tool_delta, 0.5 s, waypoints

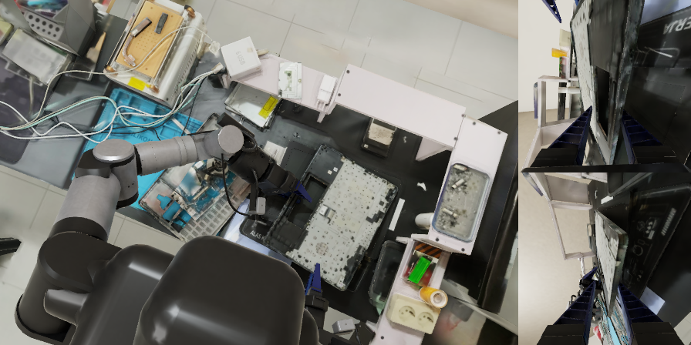R 140 1007 -112, 28 43 86, -13 90 -41, 41. L 116 1065 65, 73 44 -52, -52 86 -1, 49. Camera 1123, 0 99 13, 100 0 0

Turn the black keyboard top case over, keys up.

R500500500500500500501 L500497508504499501499
